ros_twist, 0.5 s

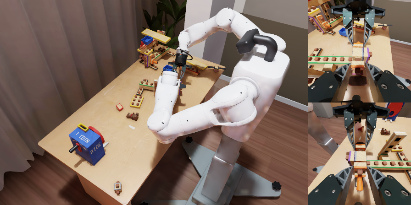R 434 -201 105, -21 66 -73, 95 30 1, 31. L 411 -131 104, 21 -67 -71, -95 -31 1, 31. Camera -79 816 1036, 39 -58 -71, -83 -56 0

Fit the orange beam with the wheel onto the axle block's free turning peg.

right_twist: {linear: {x: 0.000, y: 0.000, z: 0.000}, angular: {x: 0.00, y: 0.00, z: 0.00}}
right_gripper: {position: 0.000}
left_twist: {linear: {x: 0.002, y: -0.006, z: -0.001}, angular: {x: 0.00, y: 0.00, z: 0.00}}
left_gripper: {position: 0.000}
